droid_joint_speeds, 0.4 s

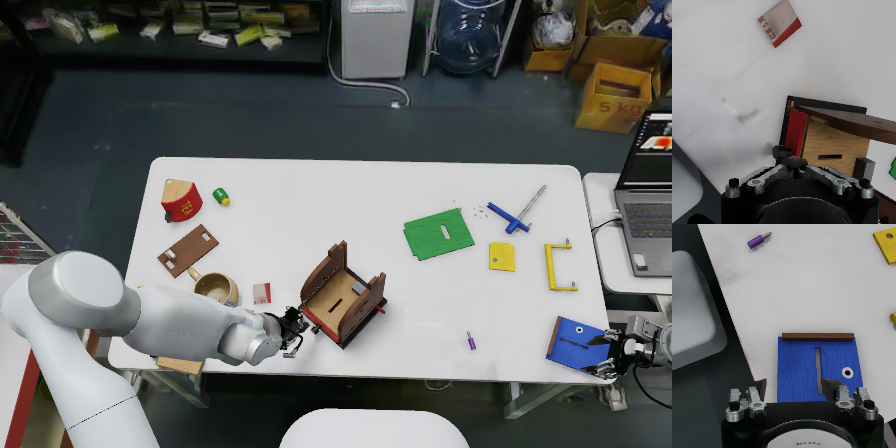R joints -21 9 -34 69 23 3 -61, 387 -542 65, 15 32 -94, 93 -38 2, 62. L joints -49 -61 126 -113 143 -15 6, 438 87 86, 35 -36 -86, 76 -42 49, 0. Camera 48 -13 1338, 46 3 -89, 3 -100 -2

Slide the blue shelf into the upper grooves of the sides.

[0.04, 0.05, 0.01, -0.11, -0.04, 0.01, -0.09, 0.30, 0.00, 0.00, 0.00, 0.00, 0.00, 0.00, 0.00, 1.00]
